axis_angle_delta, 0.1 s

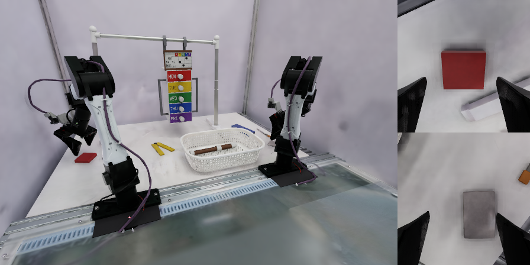R 179 -404 72, 58 37 -73, 53 -85 -1, 85. L 358 494 63, 18 46 -87, 93 -36 0, 88. Camera -499 243 456, 86 -30 -40, -33 -94 0

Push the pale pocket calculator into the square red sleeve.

right position: 0.4 -1.3 -0.2; rotation: 0.79 -0.30 0.54 1.0; gripper: 8.7
left position: 0.1 0.0 -0.1; rotation: 0.55 -0.45 -0.70 0.4; gripper: 8.9
